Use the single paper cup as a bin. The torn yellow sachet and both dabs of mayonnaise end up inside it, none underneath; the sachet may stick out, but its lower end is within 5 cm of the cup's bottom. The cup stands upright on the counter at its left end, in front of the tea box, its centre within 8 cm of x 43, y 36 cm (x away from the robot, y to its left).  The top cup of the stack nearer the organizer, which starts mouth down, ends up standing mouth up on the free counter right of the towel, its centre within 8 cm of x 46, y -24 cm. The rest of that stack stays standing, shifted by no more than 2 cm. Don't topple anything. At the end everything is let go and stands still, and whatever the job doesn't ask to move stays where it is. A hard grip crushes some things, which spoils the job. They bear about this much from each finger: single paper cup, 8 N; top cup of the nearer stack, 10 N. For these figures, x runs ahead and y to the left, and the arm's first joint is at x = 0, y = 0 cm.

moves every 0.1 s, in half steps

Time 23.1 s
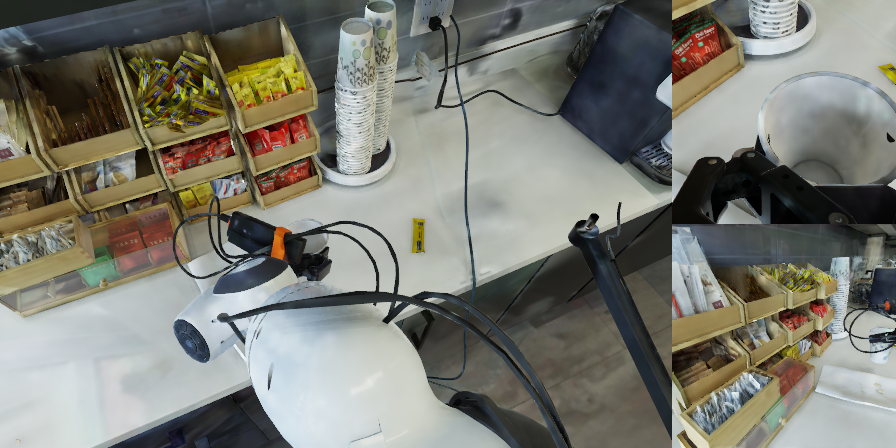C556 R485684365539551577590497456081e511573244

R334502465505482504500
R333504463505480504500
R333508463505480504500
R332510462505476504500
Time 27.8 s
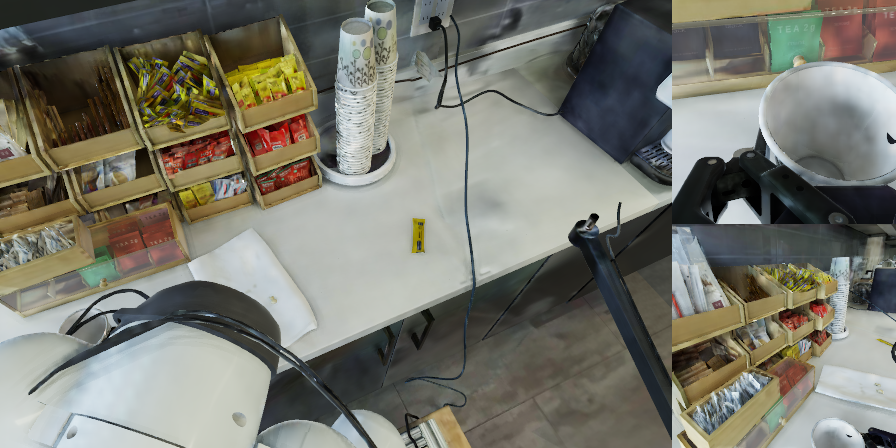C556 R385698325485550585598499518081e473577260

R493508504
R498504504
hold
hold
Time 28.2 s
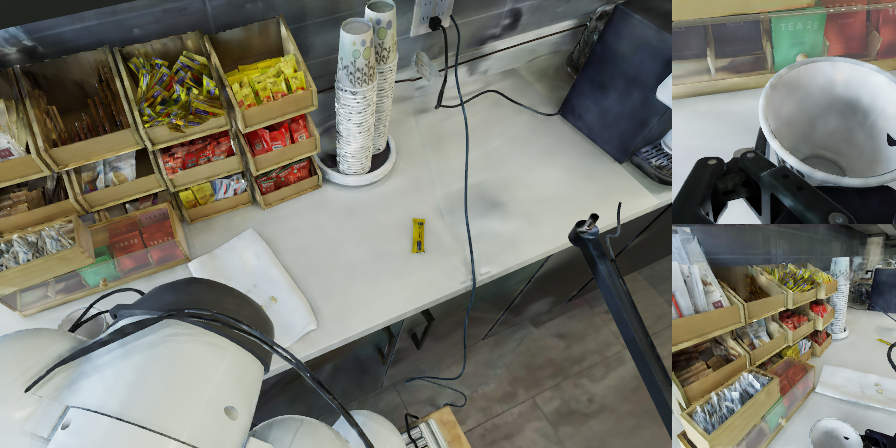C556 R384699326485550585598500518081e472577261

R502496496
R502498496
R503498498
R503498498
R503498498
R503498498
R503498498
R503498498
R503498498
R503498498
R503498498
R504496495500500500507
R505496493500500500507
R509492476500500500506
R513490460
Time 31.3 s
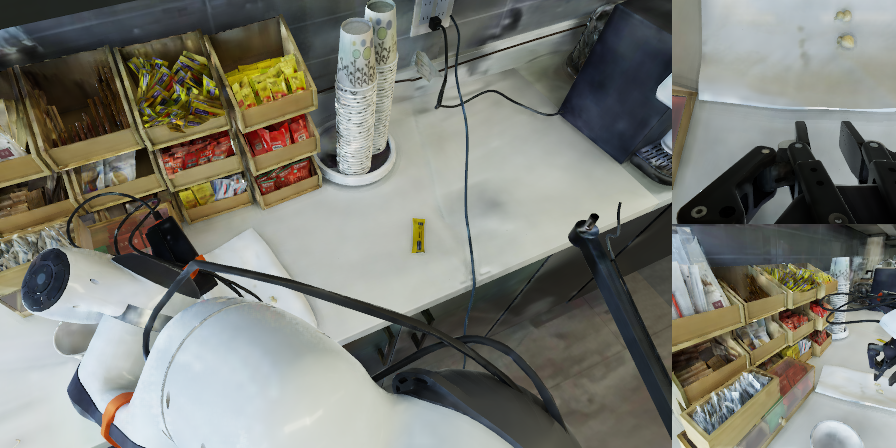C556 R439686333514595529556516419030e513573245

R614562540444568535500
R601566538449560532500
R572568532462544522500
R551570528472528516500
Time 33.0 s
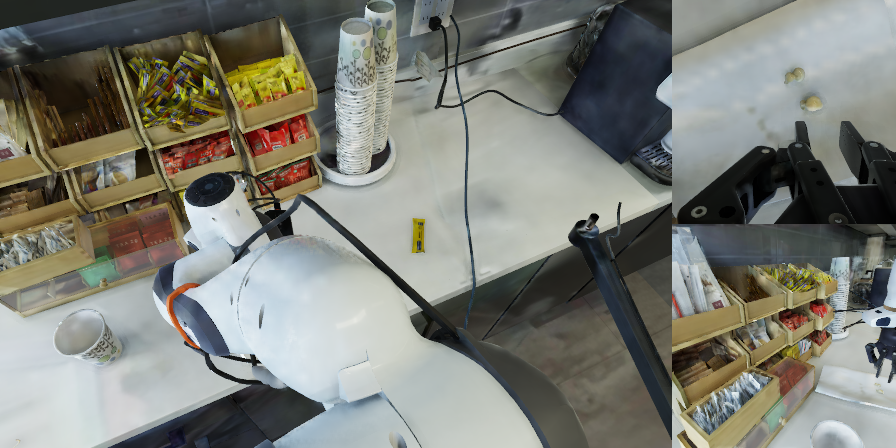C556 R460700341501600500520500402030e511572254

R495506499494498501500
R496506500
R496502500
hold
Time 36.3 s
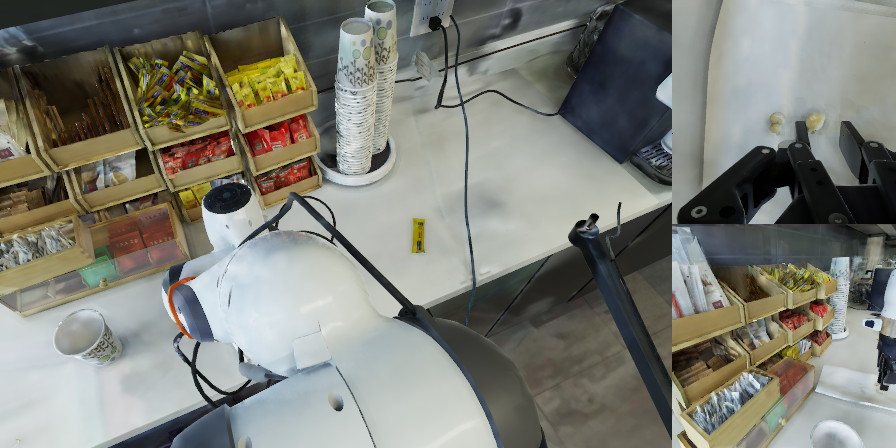C556 R461709341498600497426497433030e504572258

R501524495502524499500
R501520495503514501500
R502518496503510501500
R502518496503508501500
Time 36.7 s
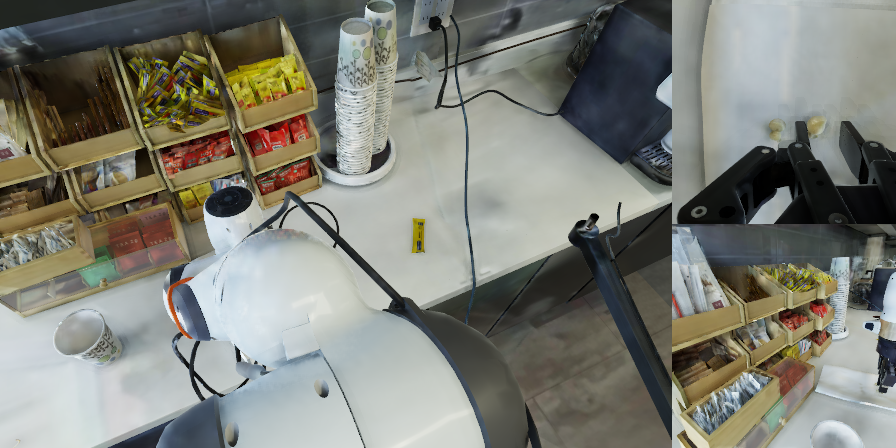C556 R461711341498600497422496437030e502572260

R501518495504506500500
R503520494504506500500
R503520494
R503520494
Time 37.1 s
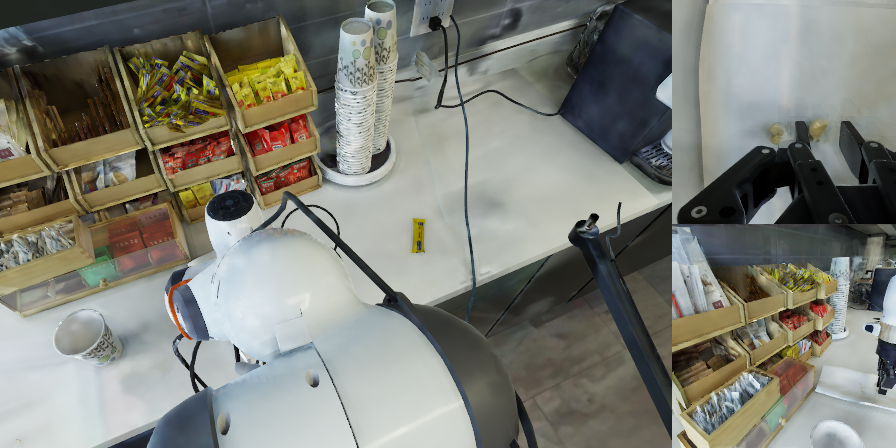C556 R461713342498600497422497438030e501572261

R501520495
R501520495
R500520493
R500520493
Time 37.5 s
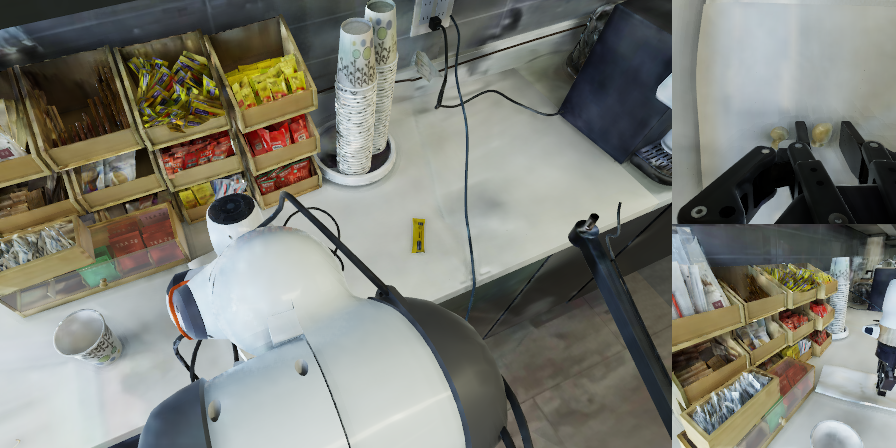C556 R461714342498600498421497438030e500573262

R500500500500500500500
R500500500
hold
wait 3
R509500504501500497481
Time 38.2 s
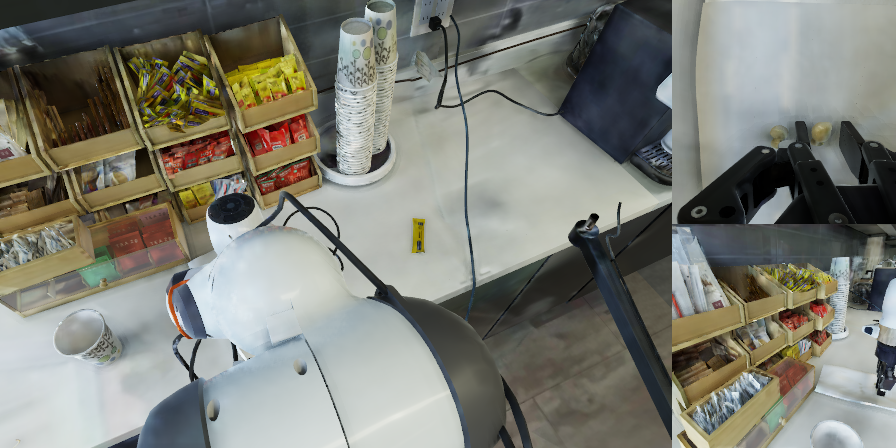C556 R461714342498600498421497438030e500573262

R515500510501500497481
R515500510501500497483
R513502506501500497493
R508502502
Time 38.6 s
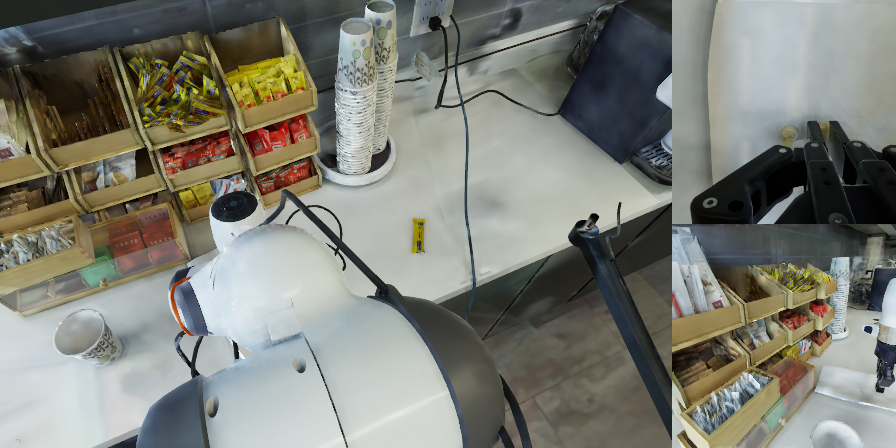C556 R462714343498600498421497439012e500573262

R507502500
R506498499
R506494499
R506476499
R506458499
R506422499
R508392498
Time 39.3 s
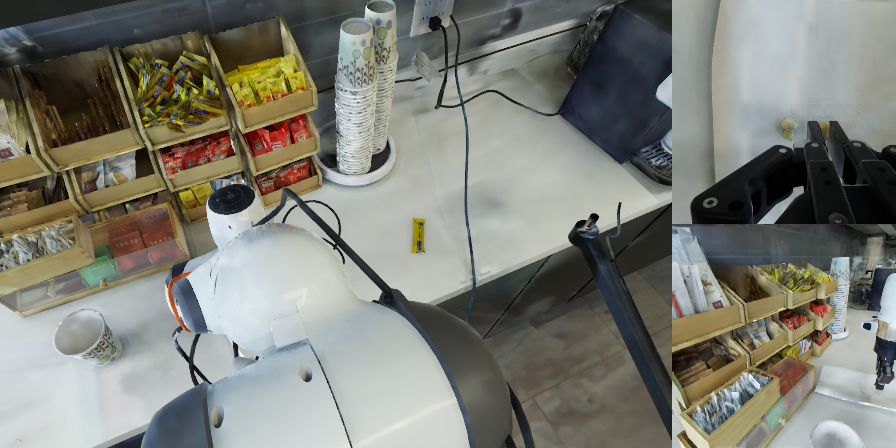C556 R462710344498600497422497438011e501572260

R509376495
R512370493
R513394490
R515420489
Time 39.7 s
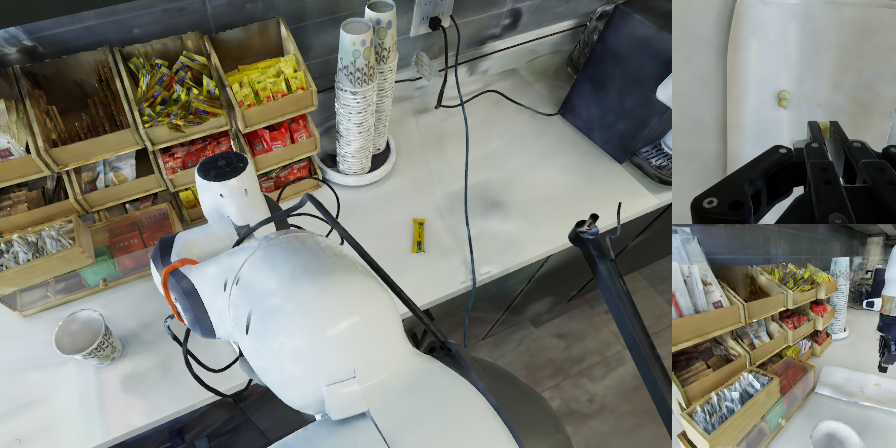C556 R461694344497600497422496437011e508572251

R515454489502504496500
R516478491501504495500
R517490493503504494500
R516494495503504494500
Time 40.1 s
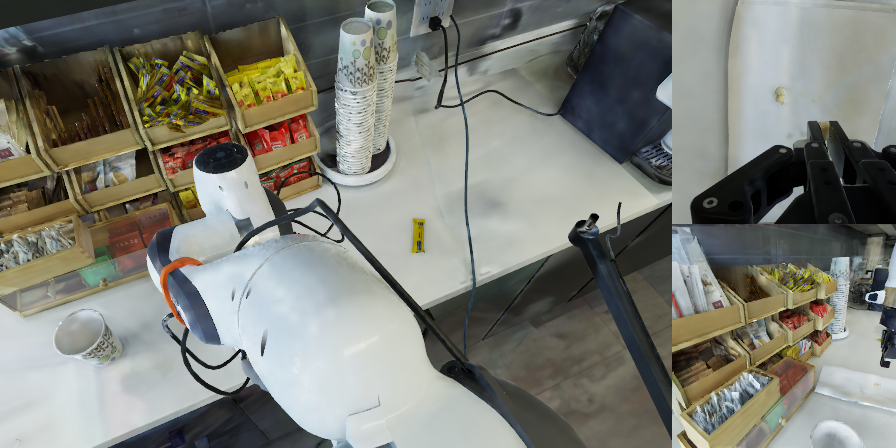C556 R461690344496600497422495437011e511572248

R516494495503504494500
R515494494501504495500
R515494494501504495500
R515494494501504495500
R515494494501504495500
R515494494503504494500
R513494495501504495500
R509494495
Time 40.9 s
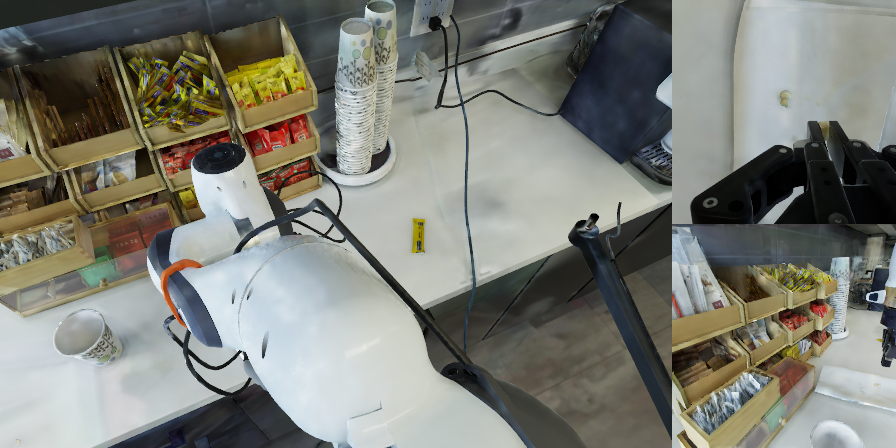C556 R462690344498600498422497438011e511572248

R506496494
R505496497
R505496497
R503496498
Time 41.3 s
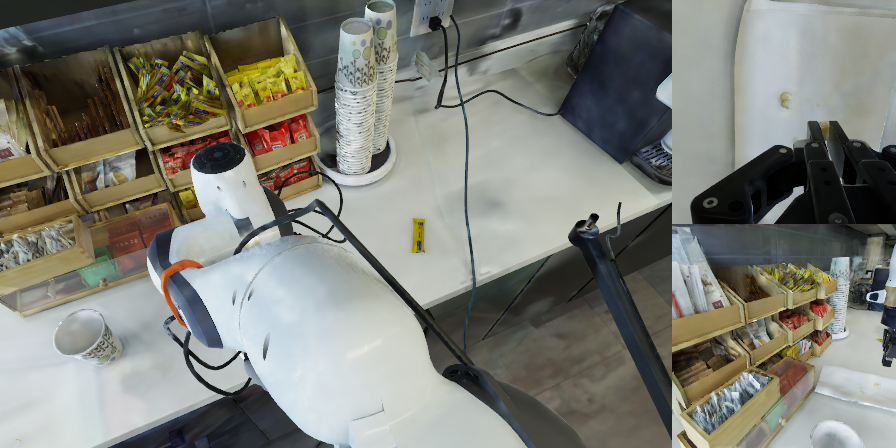C556 R462690344499600498421497439011e511572248

R503498498
R503498498
R503498498
R502498496
R502498496
R502498496
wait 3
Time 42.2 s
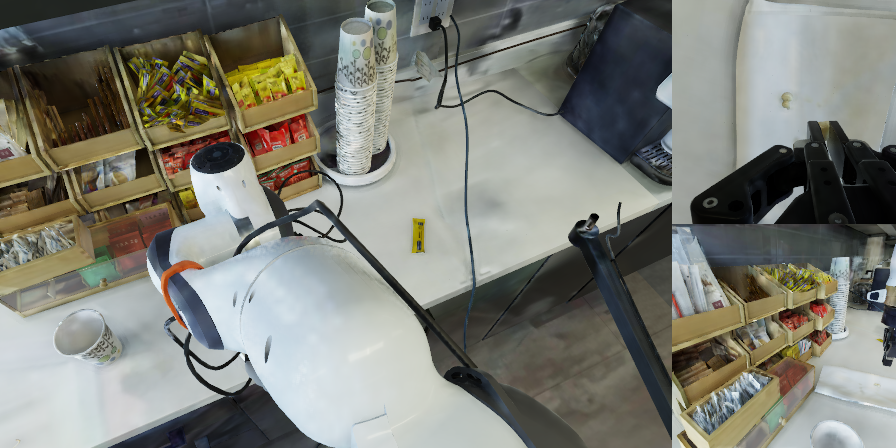C556 R463689344499600498421498439011e511572248

hold
hold
hold
hold
hold
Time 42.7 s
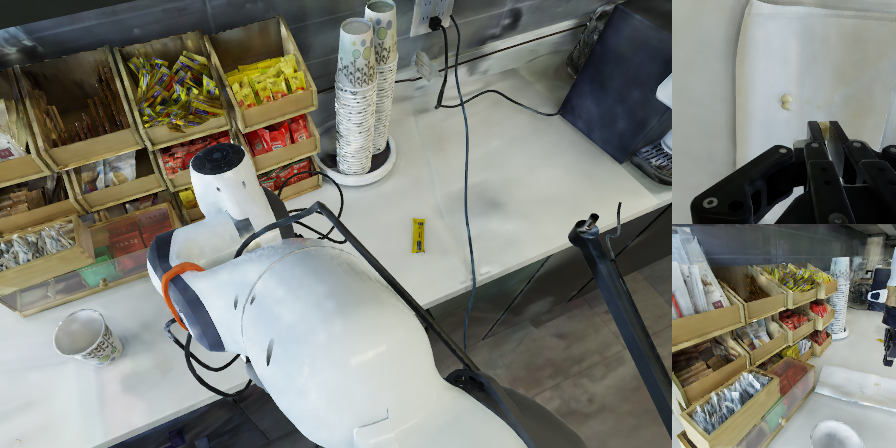C556 R463689343499600498421498439011e512573247

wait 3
R488496500
R476492495
R446482487
R419472480503500501500
R386460472
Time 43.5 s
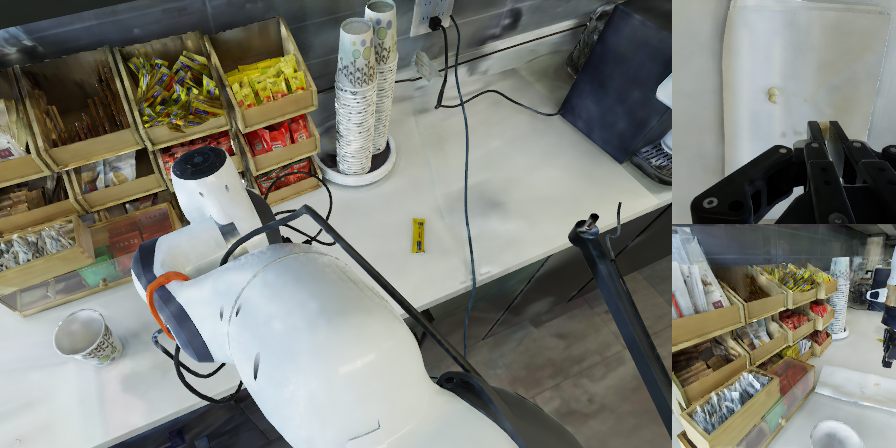C556 R457687341500600500421500438011e511572246

R361450465500500500500
R346448463
R341452461
R338468465496502500500
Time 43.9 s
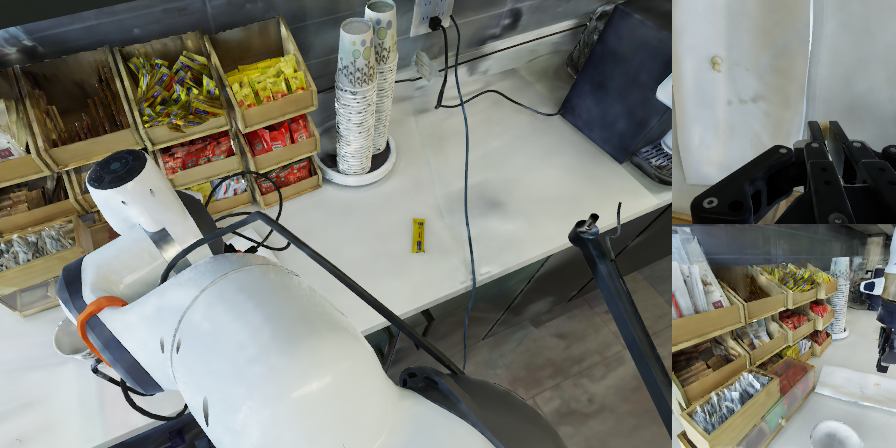C556 R436679335500600503422502438011e508572246

R336482466494504501500
R333496468493504500500
R330504467491502501500
R329508468490502499500
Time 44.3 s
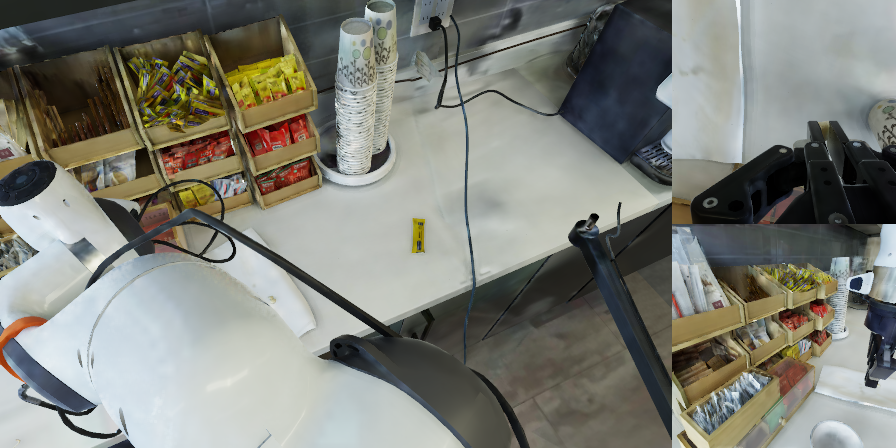C556 R417677329500600504421503439011e502572250

R326508468490502499500
R337516470490502499500
R350524474490502499500
R382544481490502499500
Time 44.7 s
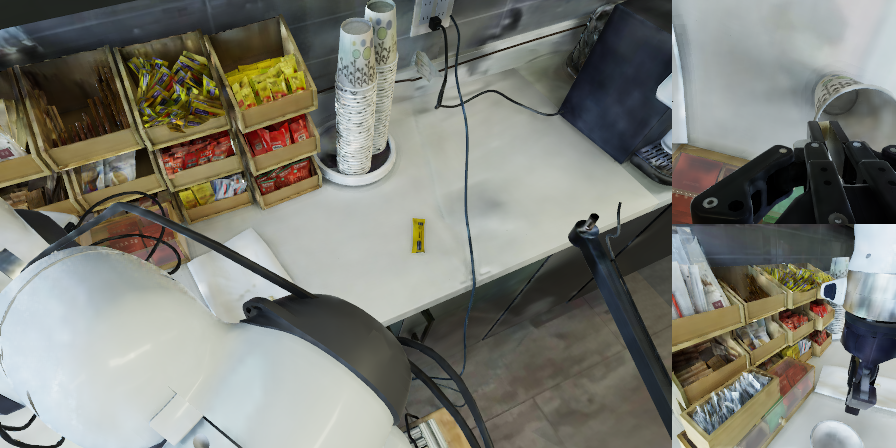C556 R396677324500600504421503439011e490572256

R410558488490502499500
R440572496491502501500
R455580503492502502500
R464576505495500503500
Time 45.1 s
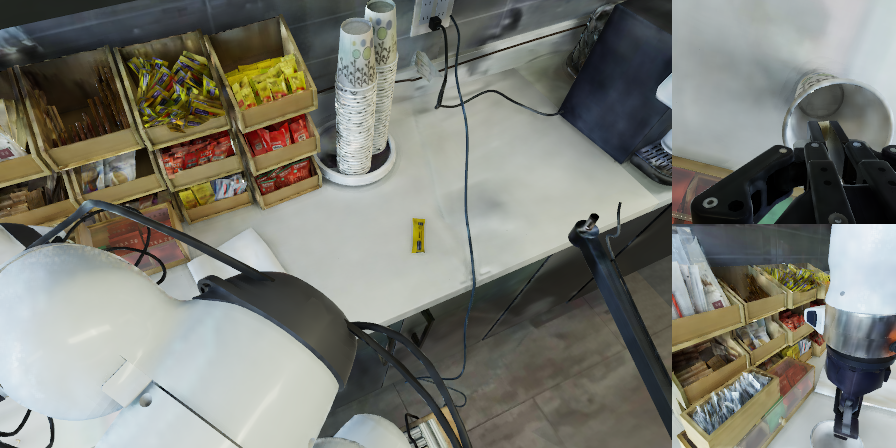C556 R388686322502600502421503439011e482575262

R469570502496500505500
R473556502496502505500
R477544500
R479530500
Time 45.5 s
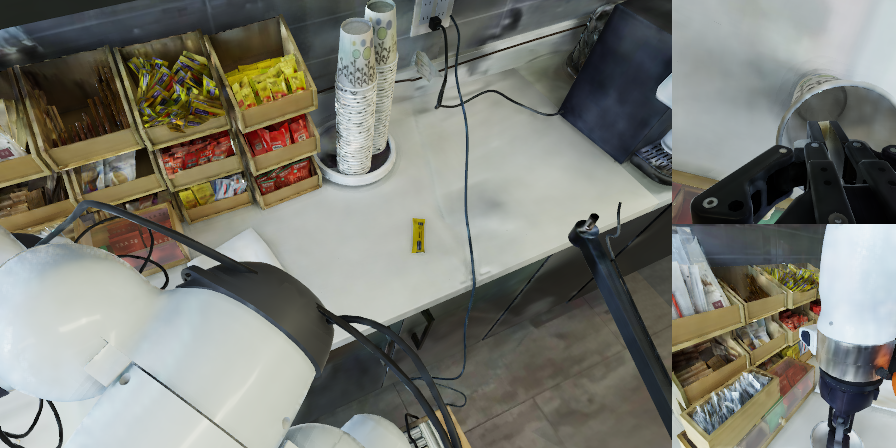C556 R387692322502600501421503439011e478576264

R481520499
R481516499
R483514498
R483514498
R483514498
R483514498
R483514498
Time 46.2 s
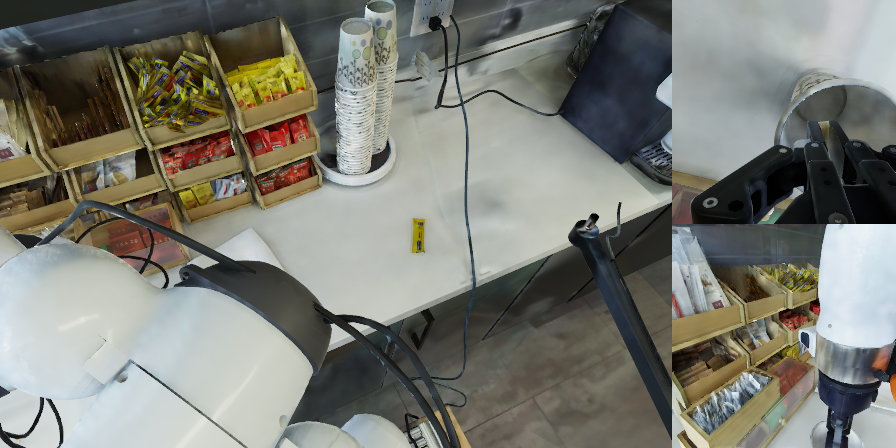C556 R387693322502600501421502439011e478576265

R485514497
R487512498
R492508498
R496502500
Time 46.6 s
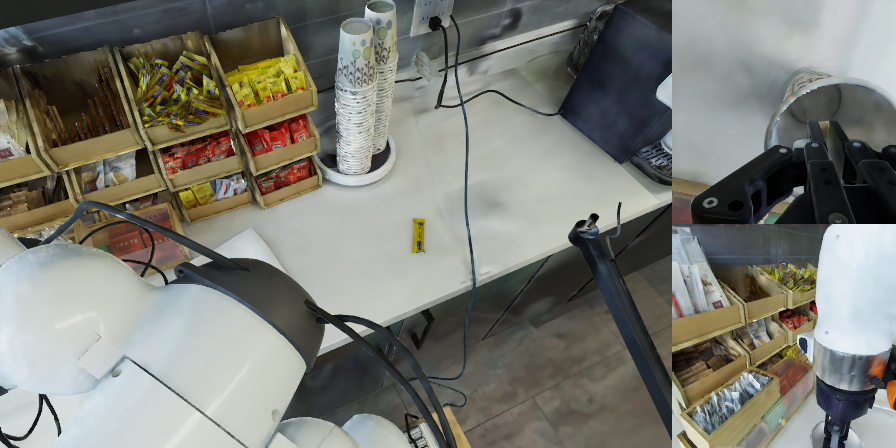C556 R385695322500600500420500440011e477577266

hold
R498496501
R498496501
R499496503
R499496503
R499496503
R499496503
R498496501
R498496501
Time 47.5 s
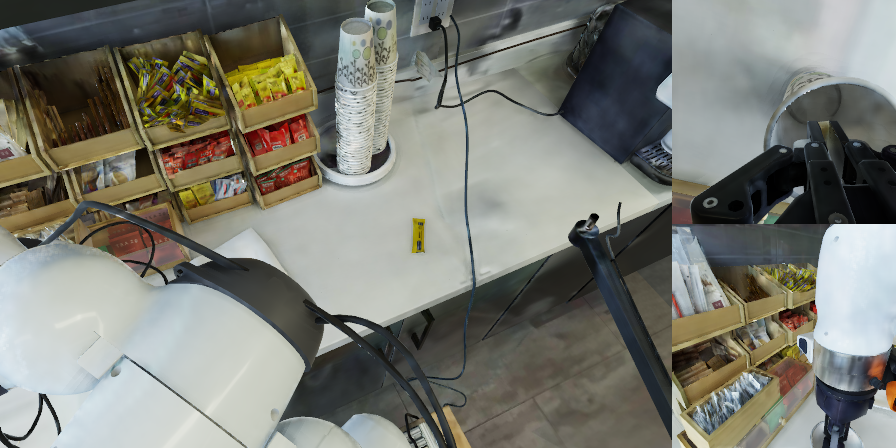C556 R385695322500600500420500440011e477577266

R498496501
R498496501
R499496503
R499496503
R498496501
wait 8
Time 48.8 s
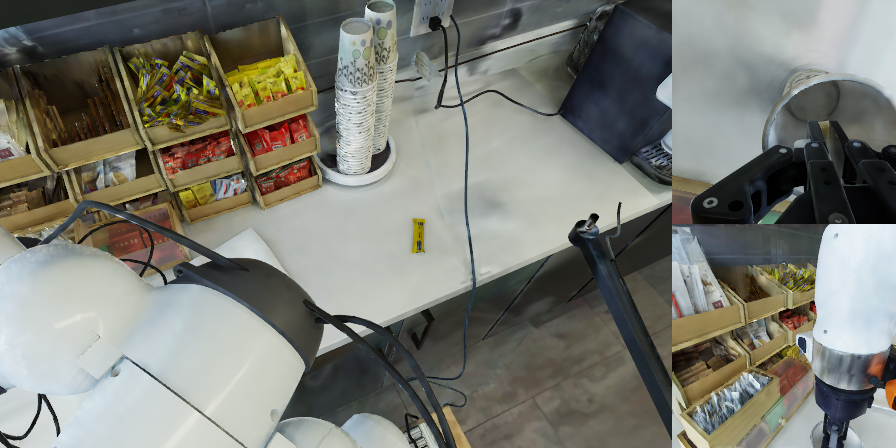C556 R385695322500600500420500439011e477577266

R502500499500498500510
R502500499500498500510
R502500499500500500508
hold
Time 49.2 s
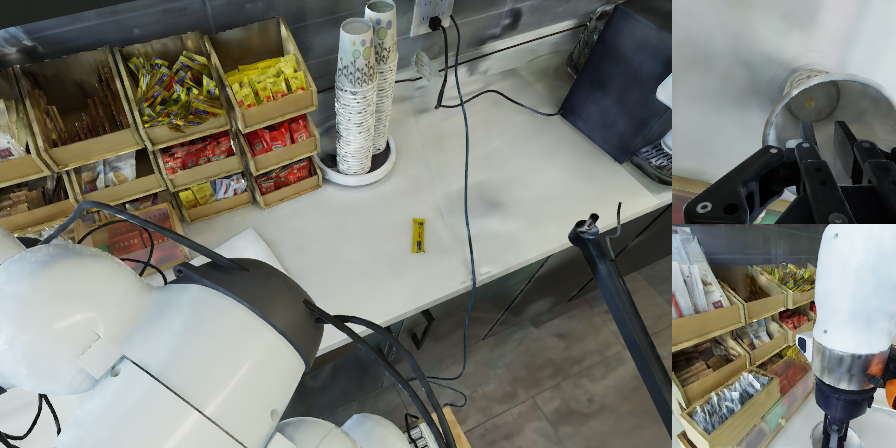C556 R385695322500600500421500439021e477577266

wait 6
R502494499
R502490499
R502466499
R502444499
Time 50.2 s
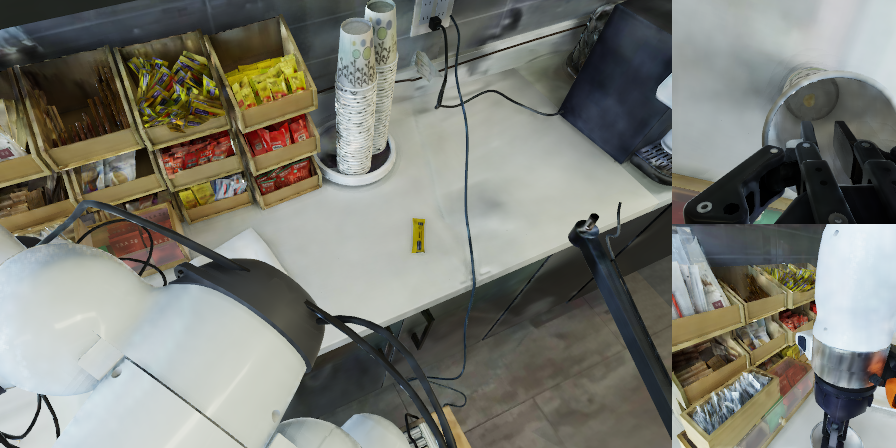C556 R384694322499600500421500439021e477576265

R516420504
R532406507499504498500
R568418521498508497525
R599436535498512497525
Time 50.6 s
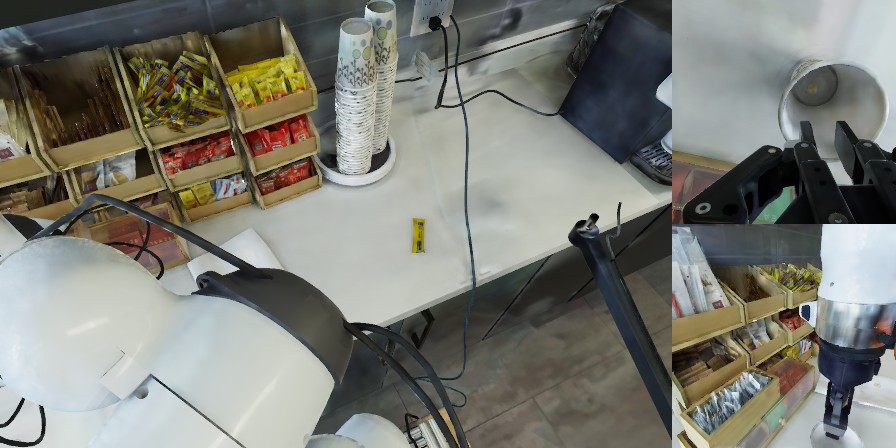C556 R388682325499600501419500441028e483574262

R633462550498516497523
R657486554497518499514
R670498553497518499505
R674502551497518499500
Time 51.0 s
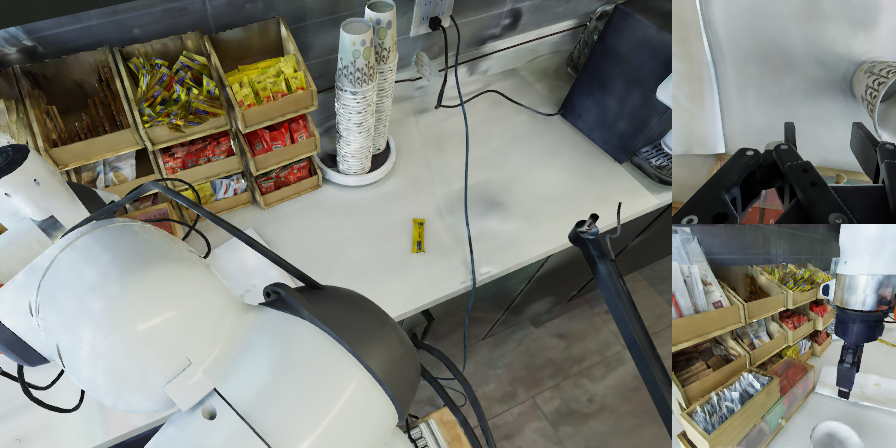C556 R405679334499600500414500449046e491573259

R672500548500520500500
R667498548500520500500
R666498551502518499500
R667500553502518499500
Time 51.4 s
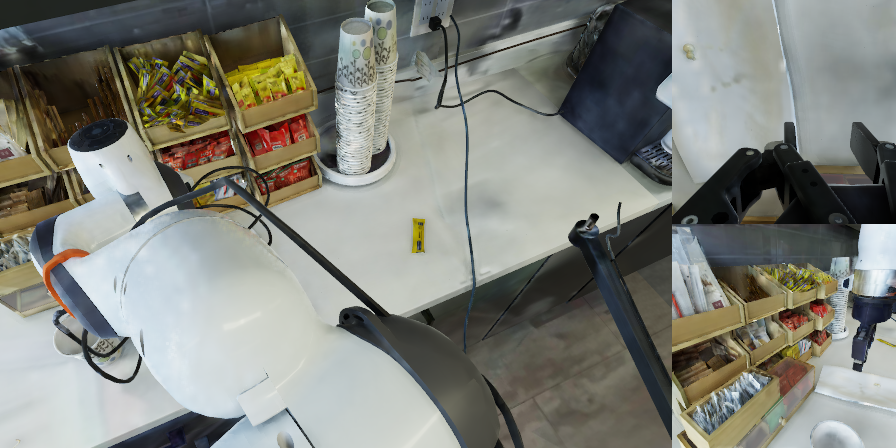C556 R429679344498600498409498459046e499572255

R670500556503518498500
R668502557503518498500
R666502558502518496500
R664502559502518496500
